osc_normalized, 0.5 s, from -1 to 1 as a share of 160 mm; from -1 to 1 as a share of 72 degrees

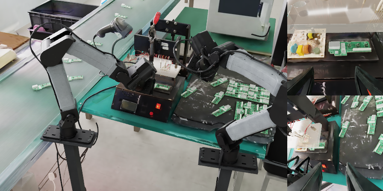R 203 -159 242, 70 24 -67, -7 -91 -40, 39. L 250 51 124, 81 -13 -57, -17 -99 -2, 63. Camera -876 -176 883, 80 17 -58, 21 -98 0

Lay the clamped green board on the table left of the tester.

[0.000, 0.000, 0.000, 0.000, 0.000, 0.000, 0.21, 0.171, -0.035, -0.072, 0.015, -0.016, -0.014, 0.30]
